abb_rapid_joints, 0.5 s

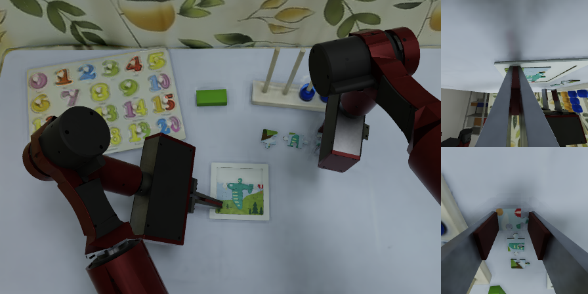R joints 8 124 60 39 -142 -64 -63, 569 -114 23, 2 -1 -100, -96 26 -3, 36. L joints -129 -137 61 -96 9 126 -80, 456 98 21, -9 -71 -70, 99 -13 1, 0. Camera 327 106 655, 35 -4 -94, -4 -100 3
T_ROB_R: MoveAbsJ [8.2,124.2,59.9,38.6,-142.4,-64.2,-62.7], vmax, fine, tool0;
T_ROB_R: g_MoveTo 36.4;
T_ROB_L: MoveAbsJ [-128.7,-136.7,61.2,-96.2,9.4,126.2,-80.4], vmax, fine, tool0;
T_ROB_L: g_MoveTo 0.0;

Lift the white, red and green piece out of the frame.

T_ROB_R: MoveAbsJ [7.6,123.8,60.1,38.4,-142.5,-63.7,-63.4], vmax, fine, tool0;
T_ROB_R: g_MoveTo 30.5;
